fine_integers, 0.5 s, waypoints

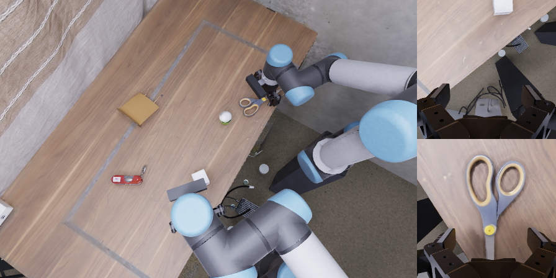R 357 -309 57, 0 -1 -100, 88 -47 1, 85. L 325 245 307, -2 -1 -100, -65 -76 2, 85. Camera 288 256 1132, 15 -26 -95, -87 -50 0
35677,-30897,5746,26898,16080,-33,8494,32472,24454,30722,29324,-10931,-241,8490

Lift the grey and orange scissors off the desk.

35687,-30982,3912,26896,16095,-44,4632,32470,24455,30719,29324,-10932,-243,8490
